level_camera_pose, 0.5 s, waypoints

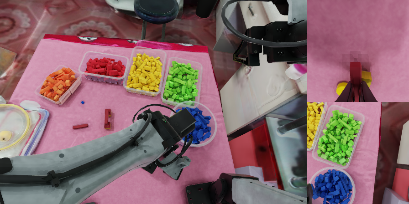R 256 247 253, -6 88 48, 99 0 13, 98. L 34 527 78, 0 100 0, -49 0 -87, 9. Camera 560, 8 89 45, 100 -9 0
R564562313494588548599500513098 L508632270500600500451500413009

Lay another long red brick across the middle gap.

L510620272505600503457505410003
